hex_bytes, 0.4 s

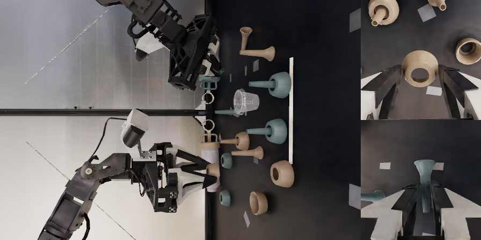R -528 152 98, -61 70 -37, -12 38 92, 9. L -449 114 -106, 1 100 -2, 91 -2 -41, 36. Camera 198, -99 14 -2, 14 99 0

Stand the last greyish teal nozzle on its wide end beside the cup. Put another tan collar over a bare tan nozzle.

7F87D77DC89E705A60FFF9F78E387F8077EC8DF905
